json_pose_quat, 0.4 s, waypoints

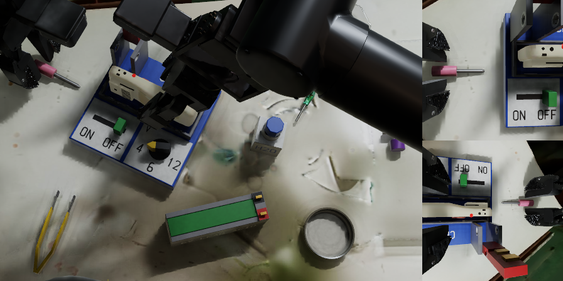R 460 13 83, 19 38 -91, 90 -43 0, 45. L 527 188 22, -7 -14 -99, -90 44 0, 25. Camera 139 7 857, 31 -8 -95, -2 -100 8
{"right": {"position": [0.460, 0.013, 0.083], "rotation": [0.113, -0.826, -0.520, -0.184], "gripper": 0.045}, "left": {"position": [0.527, 0.188, 0.022], "rotation": [0.066, 0.527, -0.846, 0.043], "gripper": 0.025}}

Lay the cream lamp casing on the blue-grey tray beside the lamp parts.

{"right": {"position": [0.460, 0.011, 0.071], "rotation": [0.114, -0.828, -0.517, -0.186]}, "left": {"position": [0.526, 0.188, 0.021], "rotation": [0.068, 0.527, -0.846, 0.043], "gripper": 0.026}}
